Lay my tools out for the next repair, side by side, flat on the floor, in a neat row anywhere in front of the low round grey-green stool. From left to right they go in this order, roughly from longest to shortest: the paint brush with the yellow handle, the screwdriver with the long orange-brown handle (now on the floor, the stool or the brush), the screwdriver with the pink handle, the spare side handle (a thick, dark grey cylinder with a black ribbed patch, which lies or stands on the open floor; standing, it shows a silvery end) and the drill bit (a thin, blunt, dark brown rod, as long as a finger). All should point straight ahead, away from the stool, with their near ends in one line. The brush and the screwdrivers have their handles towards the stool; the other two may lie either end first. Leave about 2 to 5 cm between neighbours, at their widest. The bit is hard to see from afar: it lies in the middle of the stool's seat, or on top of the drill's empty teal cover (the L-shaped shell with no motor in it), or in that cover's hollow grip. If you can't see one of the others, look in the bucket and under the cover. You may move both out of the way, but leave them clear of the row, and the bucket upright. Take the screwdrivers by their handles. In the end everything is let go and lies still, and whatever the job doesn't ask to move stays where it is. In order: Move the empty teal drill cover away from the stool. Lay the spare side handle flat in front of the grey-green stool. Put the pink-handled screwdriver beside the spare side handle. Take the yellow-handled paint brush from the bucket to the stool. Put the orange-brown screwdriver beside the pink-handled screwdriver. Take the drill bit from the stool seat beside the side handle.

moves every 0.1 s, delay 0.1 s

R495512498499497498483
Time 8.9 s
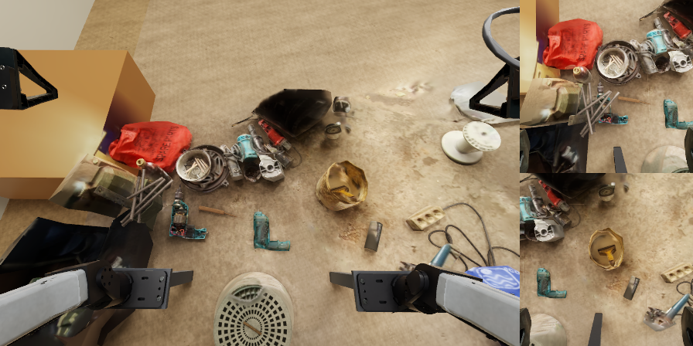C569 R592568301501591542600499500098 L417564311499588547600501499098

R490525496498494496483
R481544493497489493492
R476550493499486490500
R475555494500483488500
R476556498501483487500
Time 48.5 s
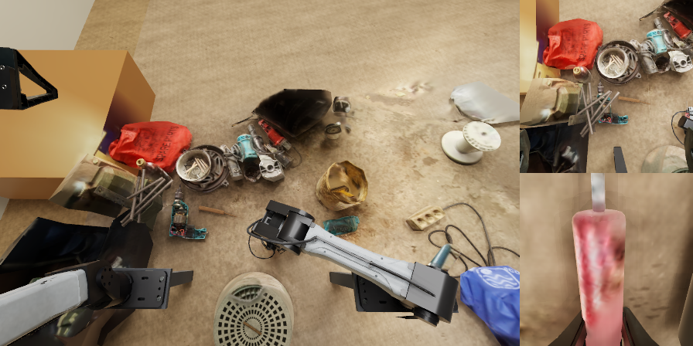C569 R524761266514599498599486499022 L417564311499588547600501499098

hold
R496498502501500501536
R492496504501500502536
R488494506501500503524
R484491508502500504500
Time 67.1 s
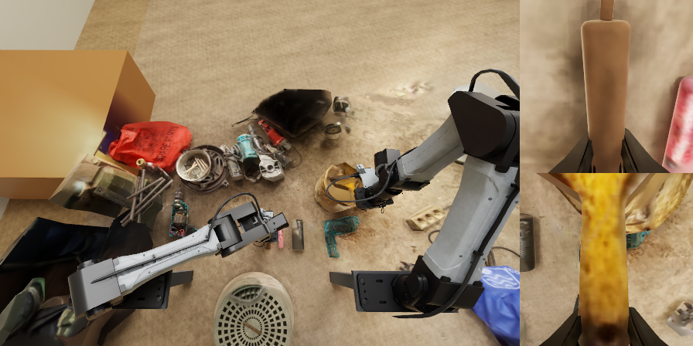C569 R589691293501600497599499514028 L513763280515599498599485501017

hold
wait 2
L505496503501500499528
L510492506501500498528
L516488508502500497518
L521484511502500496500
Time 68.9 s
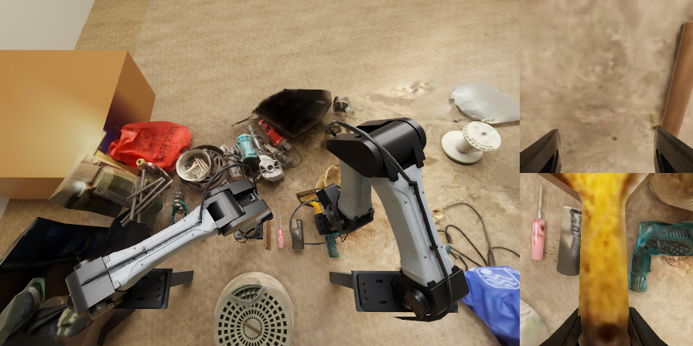C569 R556704278499599510598499520028 L491750282506600493600494501059

R430536502517519507490 L445479526507516498500
R435537497514519506490 L448477529508517498500
R441539490511518504490 L448476532509517498500
R450543485508517501490 L448475532509517499500
R460546482506516498490 L446475531509518500500
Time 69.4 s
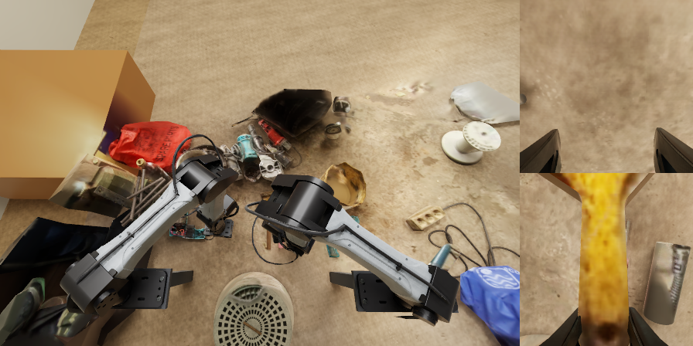C569 R518718278487595528599509513028 L461745283501599489600498493059

R469550483505515495490 L455478527509517501500
R475552484505513494490 L462481525509517501500
R482554486504512493490 L480485522509515501500
R488555487504511493490 L493487521508512500500
R499555490504509492490 L501488520507508500500
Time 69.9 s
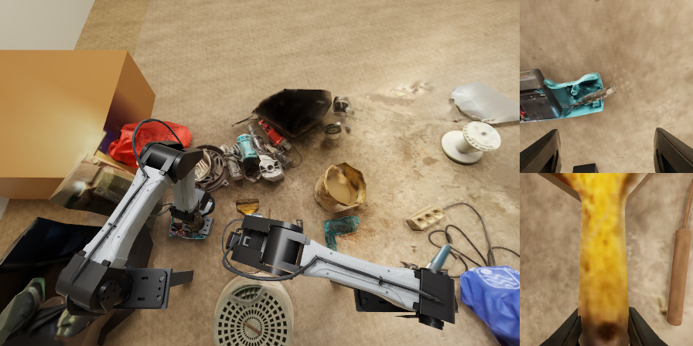C569 R490735273484593534599515505028 L444741286498600491598500482059

R507555492503508491490 L503489519507506499500
R519551494503506491490 L503489518506504499500
R526547495503505491490 L502489517506504500500
R531539496503504491490 L502491515505503500500
R529534496503503492490 L501495510503501500500
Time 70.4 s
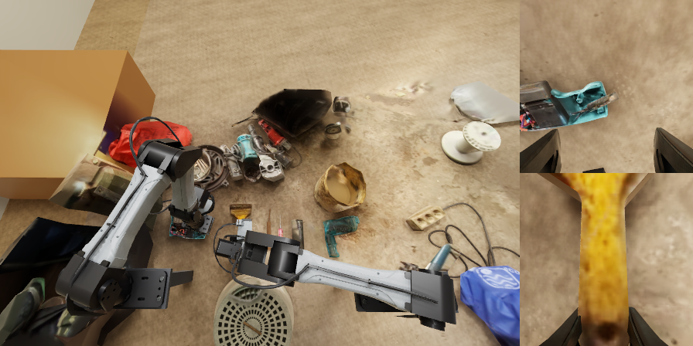C569 R482751271487593535599514500028 L445739289499600495597500476059

R527526497503503493490 L500498503
R524522497503502495490 L498500497
R524517497503502495490 L498500497
R523515497503502495490 L499500498
R523514497503502495490
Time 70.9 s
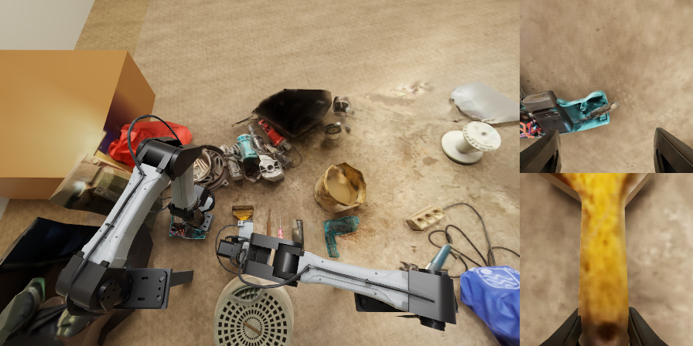C569 R483756271490593535599511499028 L445738291499600498597501475059

R522514497503502496490
R523514497503502496490
R523514497503502496490
R521512497503502496490
R512507499503501498490
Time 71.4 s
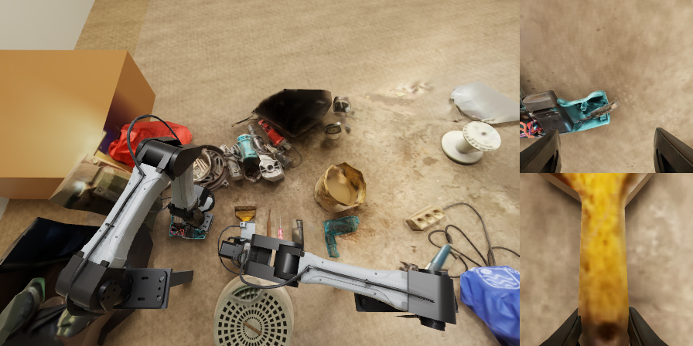C569 R487758271493593536600509498028 L445738291499600498597501475059

R503501501
R498499502
R497499501
R497499501
R497499501
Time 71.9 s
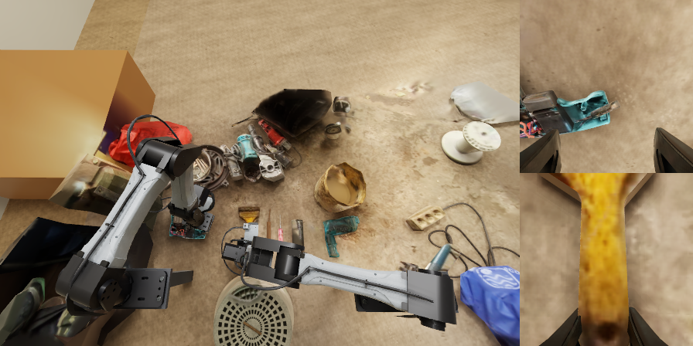C569 R490759270495592538600507498028 L445738291499600498597501475059

R497499501
R497499501
R497499501
R497499500
R498499500
R498499500
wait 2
R494496501500500501532
R488492503500500502532
R482488504500500503520
R476483505500500505500
R476479505501500505500
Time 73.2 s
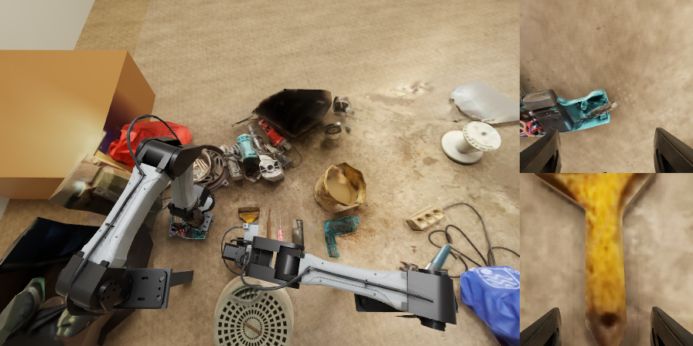C569 R489759270495592538600507498059 L445738291498600497597501475059

R476476505501500505500
R479468504500500504500
R482464503500500504500
R486455502500499503500
R486449501500499503500
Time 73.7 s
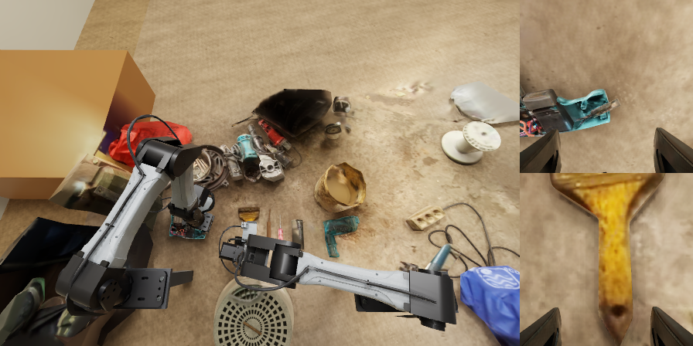C569 R488753271494592538600507498059 L445738291498600497597501475059

R488443492499496501500
R489439483498493500500
R492438468495487497500
R495439457493482494500
R499442449491478492500
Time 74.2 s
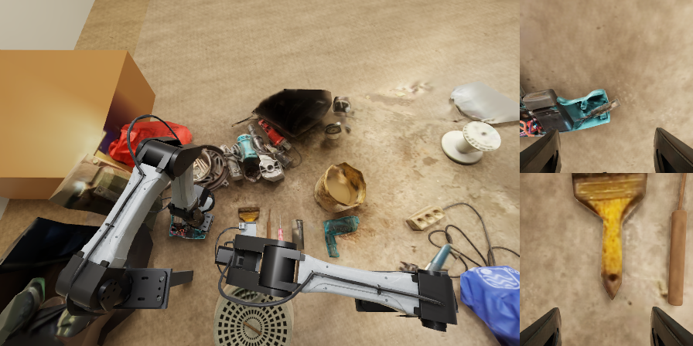C569 R489732265495593538600504504059 L445738291498600497597501475059

R505445444489476489500
R510446439488475487500
R512446437487474486500
R514448433486472486500
R517451431485470485500
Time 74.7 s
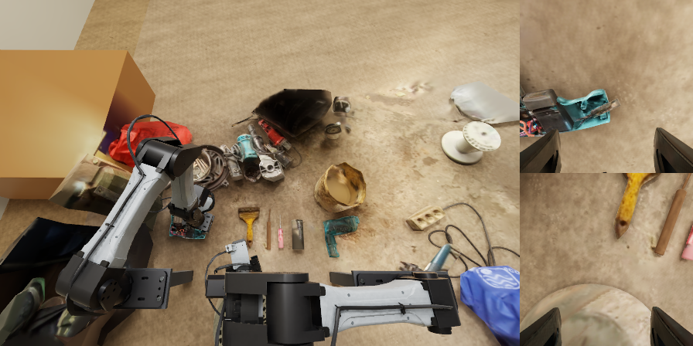C569 R489710244493596529594497534059 L445738291498600497597501475059

R522459427485468485500
R526466424484466484500
R531477423484465485500
R532484424484464485500
R530497437486470487500
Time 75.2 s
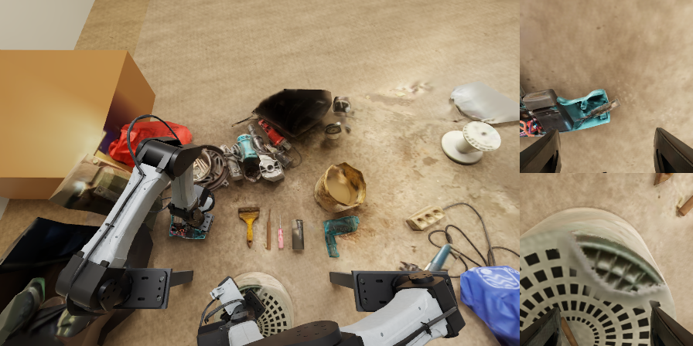C569 R492697217494599513571495570059 L445738291498600497597501475059

R526506449487475489500
R517513468490484492500
R513521482492490493500
R514519491495495493500
R513513493495497494500
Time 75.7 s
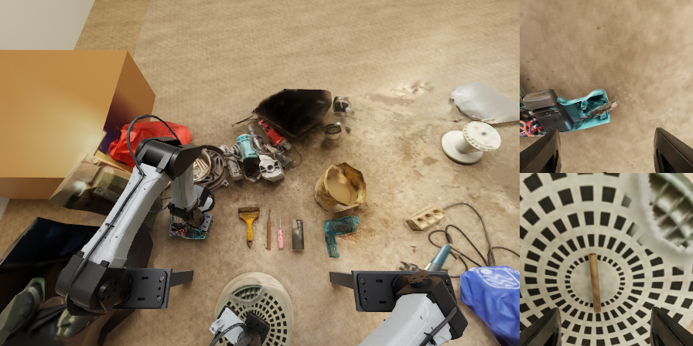C569 R499700203499600505552496585059 L445738291498600497597501475059

R508505492495497496500
R506502492495498496500
R506503492495498496500
R506502492495498496500
R508503494496498496500
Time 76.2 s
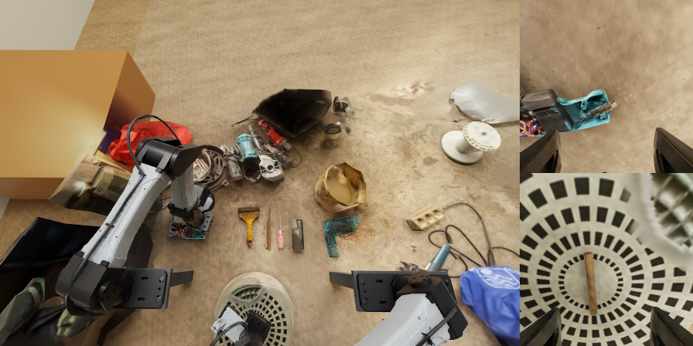C569 R498701203500600503551497586059 L445738291498600497597501475059

R509503497498499496500
R508503499499499497500
R506501500
R504500501
R503500501
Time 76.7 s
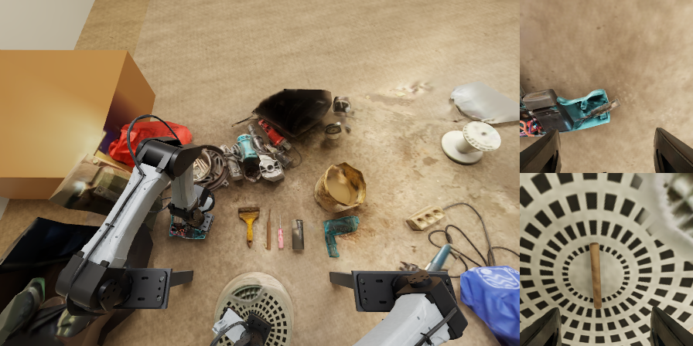C569 R500701201502600500550499587059 L445738291498600497597501475059

R503500502
R503500502
R502500501
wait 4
R503508500
R504516498501500498500
R503525496
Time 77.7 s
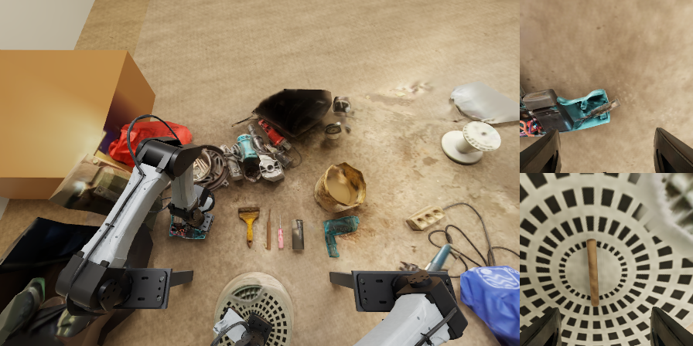C569 R502703201504600501549497587059 L445738291498600497597501475059

R497528492500500500500
R492523491
R487518492498501504500
R485512493498501505500
R485508494498502505500
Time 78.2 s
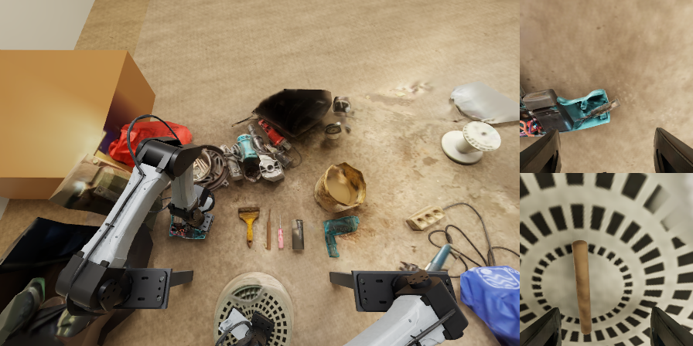C569 R504712200508600502547494588059 L445738291498600497597501475059

R485504494498502505500
R485502494498502506500
R487502494498501505500
R487502495498501505500
R487502495498502505500
R487502495498502505500
R487502495498501505500
R488501495498501505500
R489501495498501504460
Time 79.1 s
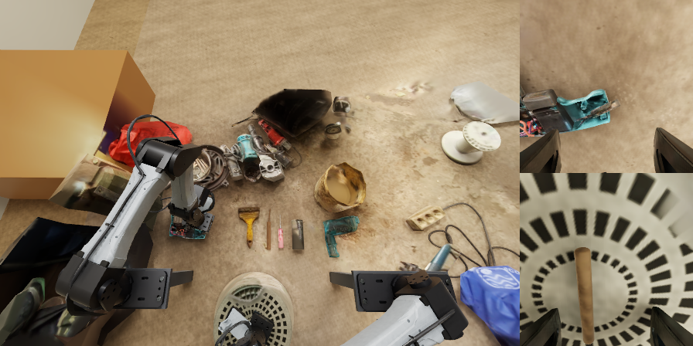C569 R503713200508600502547494588059 L445738291498600497597501475059

R489501495498501504460
R492501498499502503460
R499501501500502501480
R501500502500501500494
R501500502500501500494
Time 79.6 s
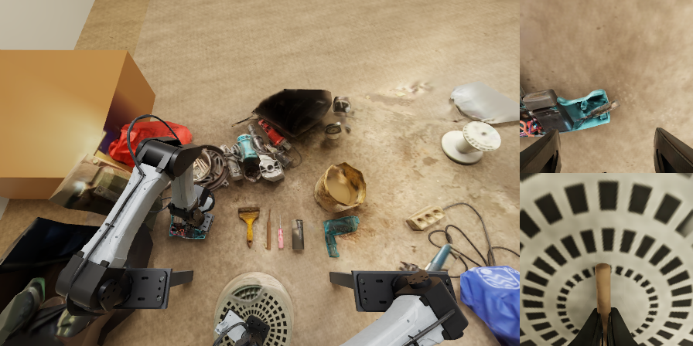C569 R500714198503600500548499588007 L445738291498600497597501475059

R498497500500501501494
R495495499
R486485495498500504494
R476476491497500507494
R476472491497500507494
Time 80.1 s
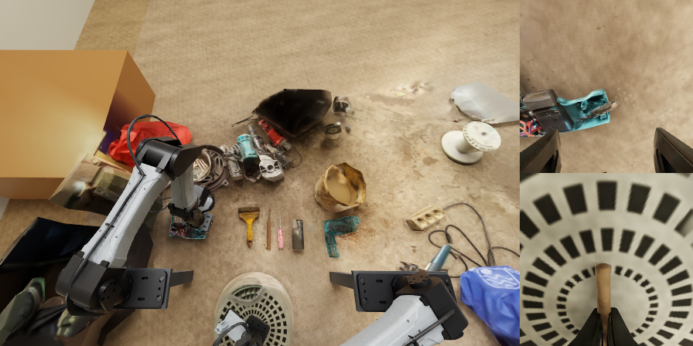C569 R500714198503600500549499587007 L445738291498600497597501475059

R476468491497500507494
R479463493498500506494
R485462495498500505494
R494465498499500502494
R501468501500500500494
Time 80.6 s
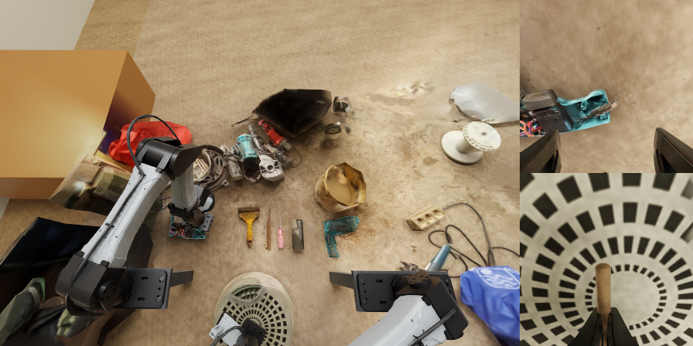C569 R496707197498600498549503587007 L445738291498600497597501475059

R508477505502500497494
R516484508503500494494
R513487507503500495494
R508486505502500496494
R502485502
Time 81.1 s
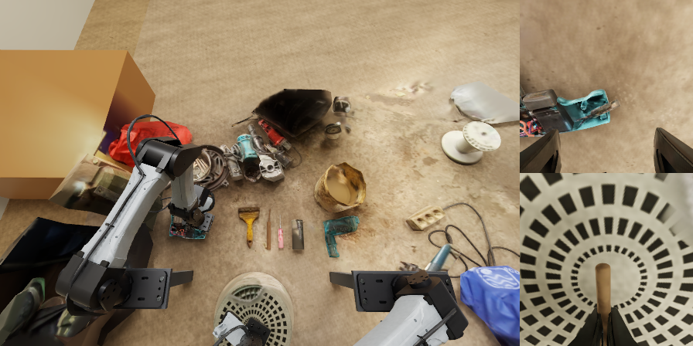C569 R500705198502600499549500587007 L445738291498600497597501475059

R500484501
R500484501
R499484501
R498486501
R498490500
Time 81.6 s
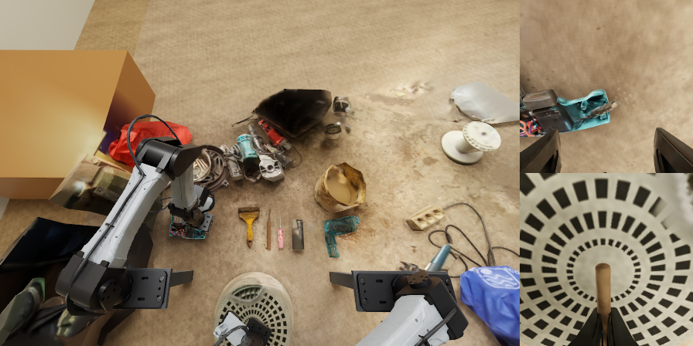C569 R500702198503600500549499587007 L445738291498600497597501475059

R501496501
R503500502
R503501502
hold
hold
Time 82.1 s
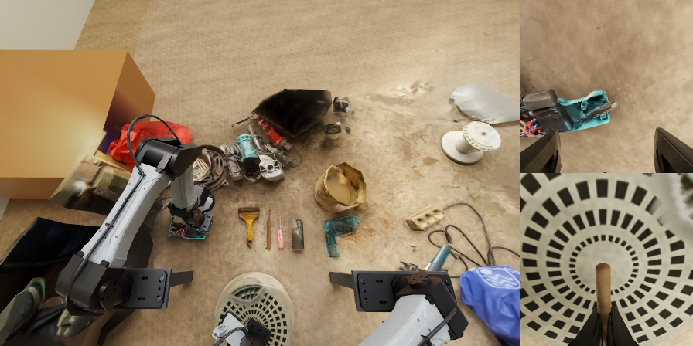C569 R500701198504600500549498587007 L445738291498600497597501475059

R498501500
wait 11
R505500512500504501494
R511499524500508501494
R524499544500515501494
R527496557500521502494
R527497562499525504494
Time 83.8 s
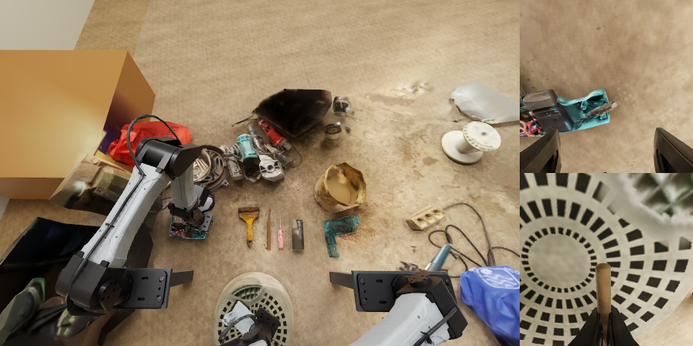C569 R508702208507600501555495583007 L445738291498600497597501475059

R525501561499527506494
R527508558499527507494
R529513557500526507494
R531521554500525507493
R537530553501525506494
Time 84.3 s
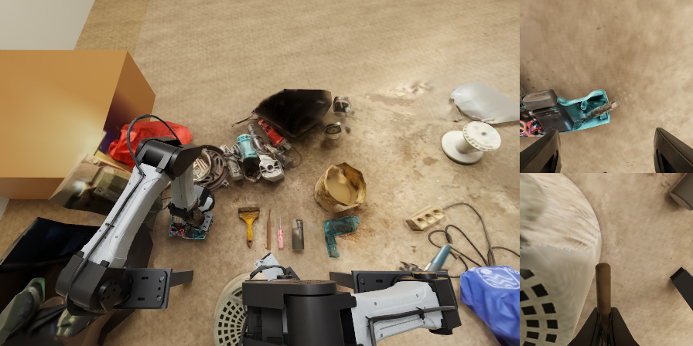C569 R523703233507600499581495558007 L445738291498600497597501475059

R546540549501523504494
R550543546501521503494
R547547542501519503494
R543549541502518504494
R538552539503516504494
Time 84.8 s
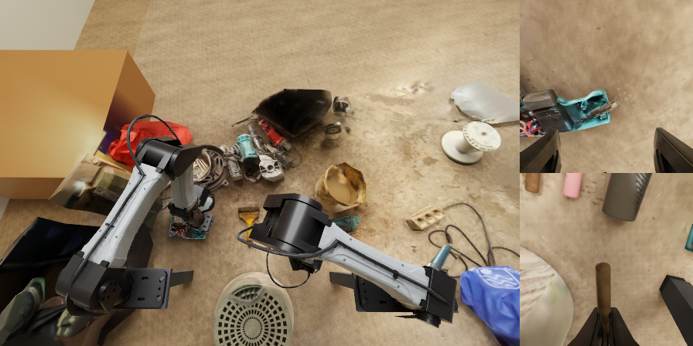C569 R541719253505600496597496523007 L445738291498600497597501475059

R537554538503515504494
R534553530502512503494
R532553522502509501494
R522550509501503500494
R515549500
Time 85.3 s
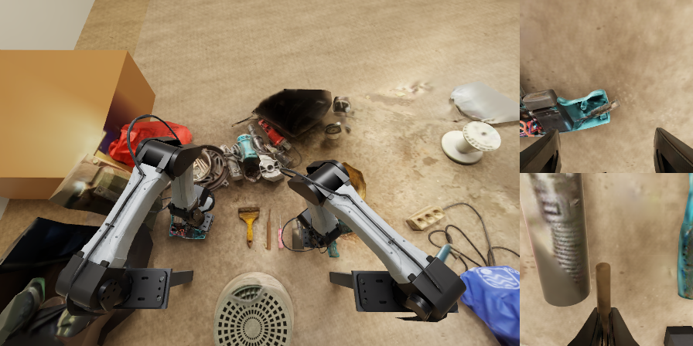C569 R554744270500600499600500496007 L445738291498600497597501475059

R510544492498498499494
R511541488497498498494
R513533483495499497493
R515528480494499496494
R515520479494500496494
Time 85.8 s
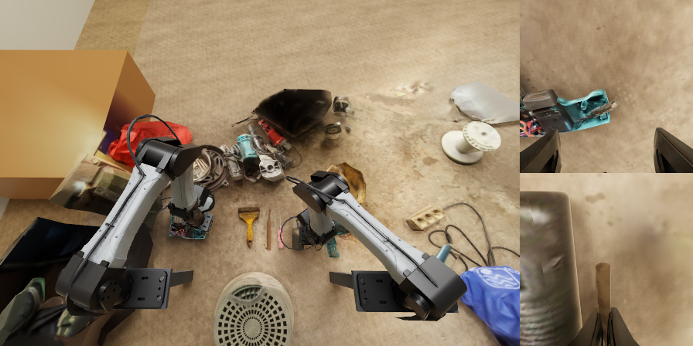C569 R553758273498600503600502498007 L445738291498600497597501475059

R514515480495500497494
R514509480495500497494
R514506481495500497494
R513504482495500497494
R513504483495500497494
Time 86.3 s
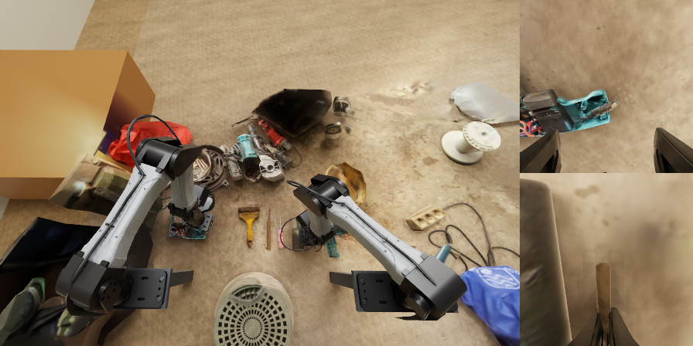C569 R554762272498600502600502498007 L445738291498600497597501475059

R513504483495500497494
R512504483496500497494
R511503484496500498494
R508502488497500498494
R504501493
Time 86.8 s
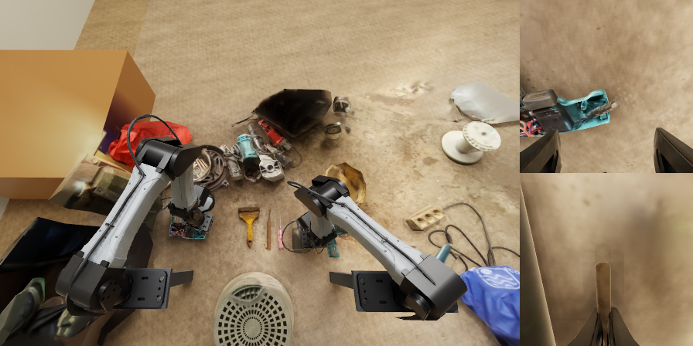C569 R556763269500600499600500498007 L445738291498600497597501475059

R501500498
hold
hold
R498499502500500500523
R496498505501500501523
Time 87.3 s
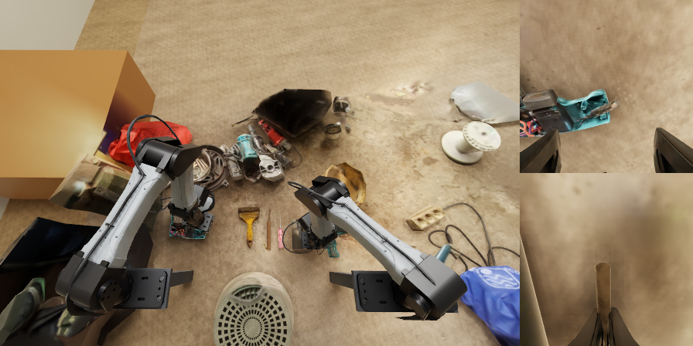C569 R557763268501600498600499498009 L445738291498600497597501475059

R494496509502500501517
R491494513503500502500
R491491513503500502500
R491487513503500502500
R490478514503500502500
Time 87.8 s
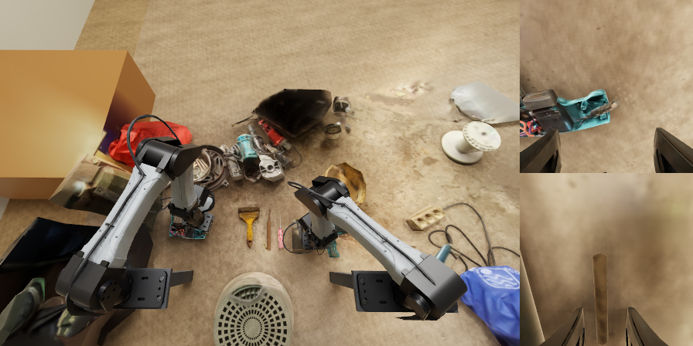C569 R558762266502600497600498498028 L445738291498600497597501475059

R487470519504500503500
R485459523505500504500
R484452525507500505500
R484443529507502505540
R484438533507503504540
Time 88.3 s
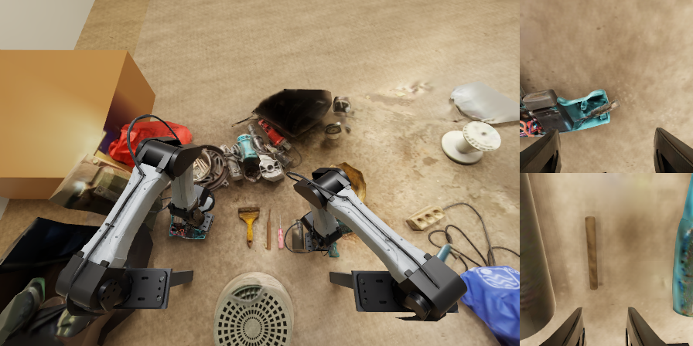C569 R559749265504600493600496499038 L445738291498600497597501475059

R484438545507506504521
R484441553506508504500
R489455551504509503500
R495467540501508501500
R499482519498504499500
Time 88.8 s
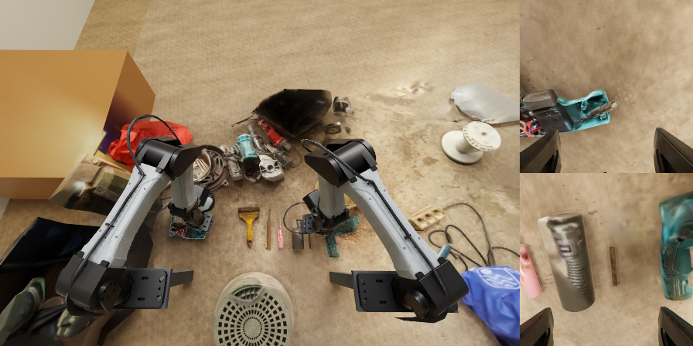C569 R554728281500600500599500489069 L445738291498600497597501475059

R500491506497502499500
R497494505
R494494510
R493494513503500502500
R493494514503500502500
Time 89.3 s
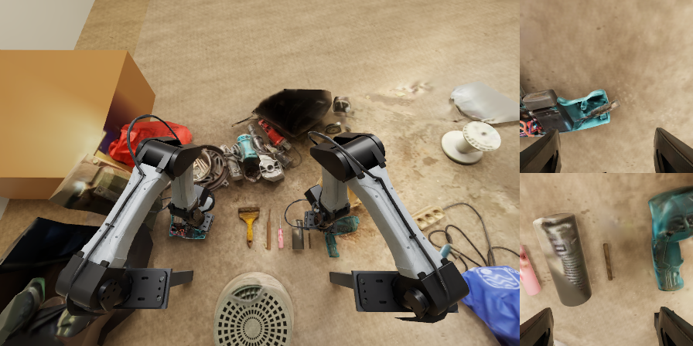C569 R556725280502600495599497486069 L445738291498600497597501475059

R492495514503500502500
R493496512503500502500
R497498506
hold
hold
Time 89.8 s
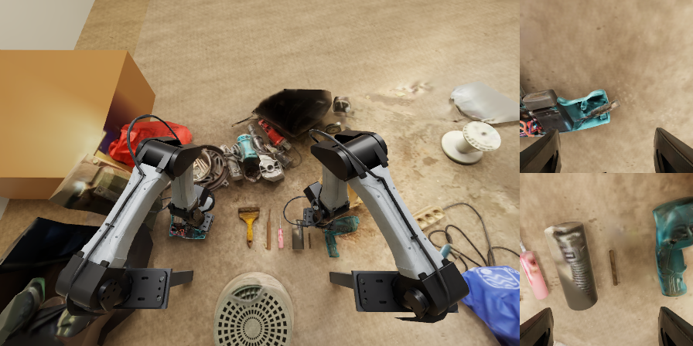C569 R555724283501600497599498486069 L445738291498600497597501475059

hold
hold
hold
hold
hold
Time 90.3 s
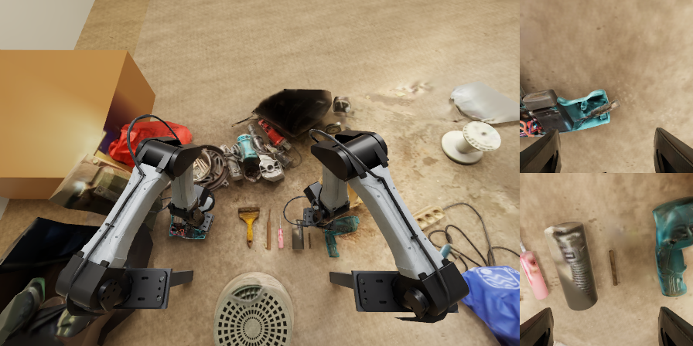C569 R555724283501600497599498486069 L445738291498600497597501475059

hold
hold
hold
hold
hold
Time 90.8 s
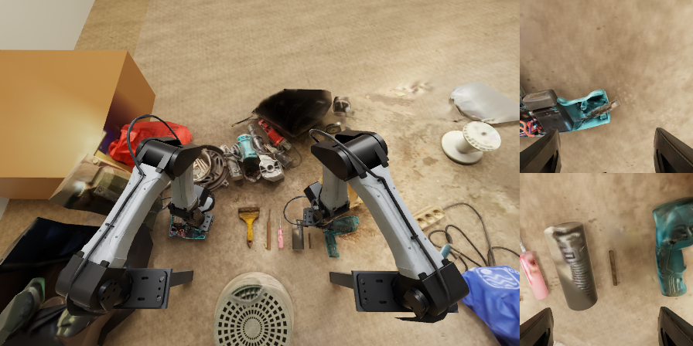C569 R555724283501600497599498486069 L445738291498600497597501475059

hold
hold
hold
hold
hold
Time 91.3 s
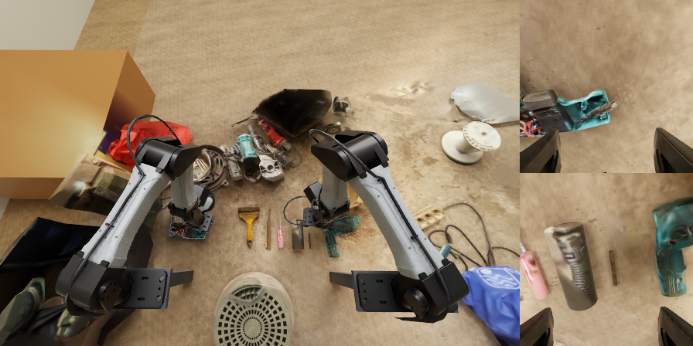C569 R555724283501600497599498486069 L445738291498600497597501475059

done
